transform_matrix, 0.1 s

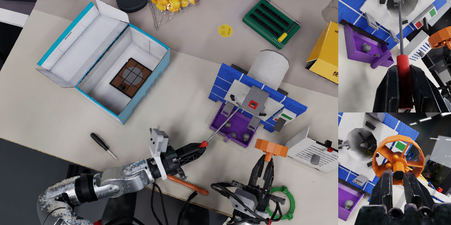R 295 -159 145, 97 7 23, -6 -85 52, 13. L 277 -12 87, 73 -68 -6, -43 -54 72, 13. Camera 140 12 807, 25 11 -96, 39 -92 0
right matrix: -0.229 -0.057 0.972 0.295 0.515 -0.854 0.071 -0.159 0.826 0.517 0.225 0.145; gripper: 0.013
left matrix: 0.524 -0.432 0.734 0.277 0.504 -0.538 -0.676 -0.012 0.686 0.724 -0.065 0.087; gripper: 0.013

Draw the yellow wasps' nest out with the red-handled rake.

right matrix: -0.229 -0.057 0.972 0.295 0.517 -0.853 0.072 -0.159 0.825 0.519 0.225 0.145; gripper: 0.000
left matrix: 0.538 -0.418 0.732 0.279 0.503 -0.538 -0.676 -0.015 0.677 0.732 -0.079 0.082; gripper: 0.000
